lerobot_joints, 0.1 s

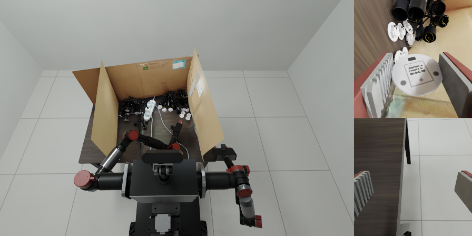R joints 66 -70 -71 -136 28 65 2, 310 -386 70, 77 4 -63, 2 -100 -3, 70. L joints 3 120 38 -71 158 -72 -24, 488 -95 87, 90 -28 -33, 28 -22 94, 37. Camera -166 -39 1324, 49 -2 -87, -1 -100 2
{"right_j1.pos": 66.3, "right_j2.pos": -70.1, "right_j3.pos": -71.3, "right_j4.pos": -136.3, "right_j5.pos": 28.1, "right_j6.pos": 64.6, "right_j7.pos": 2.4, "right_grip.pos": 100, "left_j1.pos": 2.6, "left_j2.pos": 120.4, "left_j3.pos": 37.7, "left_j4.pos": -70.6, "left_j5.pos": 157.6, "left_j6.pos": -71.9, "left_j7.pos": -24.4, "left_grip.pos": 53}

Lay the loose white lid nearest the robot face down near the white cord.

{"right_j1.pos": 66.3, "right_j2.pos": -70.1, "right_j3.pos": -71.3, "right_j4.pos": -136.3, "right_j5.pos": 28.1, "right_j6.pos": 64.6, "right_j7.pos": 2.4, "right_grip.pos": 100, "left_j1.pos": 5.6, "left_j2.pos": 119.8, "left_j3.pos": 33.8, "left_j4.pos": -69.9, "left_j5.pos": 157.7, "left_j6.pos": -76.5, "left_j7.pos": -36.0, "left_grip.pos": 47}
